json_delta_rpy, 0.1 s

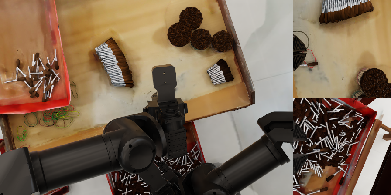R 198 64 -115, 31 14 -94, 42 -91 1, 23. L 403 3 62, 35 -5 -94, -15 -99 0, 1. Camera 371 64 1062, 4 -2 -100, -26 -97 1

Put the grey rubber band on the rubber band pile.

{"right": {"position": {"x": 1.0, "y": -0.1, "z": 13.1}, "rotation": {"roll": -0.4, "pitch": 0.1, "yaw": -1.2}, "grip": 0.25}, "left": {"position": {"x": -0.3, "y": 14.8, "z": 0.2}, "rotation": {"roll": 0.0, "pitch": 0.0, "yaw": -0.1}, "grip": 0.00}}
